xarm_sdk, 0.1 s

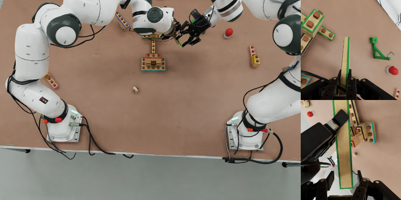R 392 -132 229, -44 74 -51, -28 -65 -71, 56. L 491 -102 169, 41 -32 -85, 42 -76 49, 17. Camera -307 -3 1138, 36 2 -93, 5 -100 -1
right.set_servo_cartesian([391.8, -131.6, 228.9, -125.9, 29.2, 11.1])
right.set_gripper_position(531)
left.set_servo_cartesian([491.0, -101.6, 169.4, 150.0, -10.4, 34.8])
left.set_gripper_position(158)

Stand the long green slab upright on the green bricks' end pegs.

right.set_servo_cartesian([391.0, -130.6, 228.1, -125.7, 29.4, 11.3])
right.set_gripper_position(530)
left.set_servo_cartesian([493.3, -103.5, 169.3, 149.9, -10.2, 35.1])
left.set_gripper_position(1)
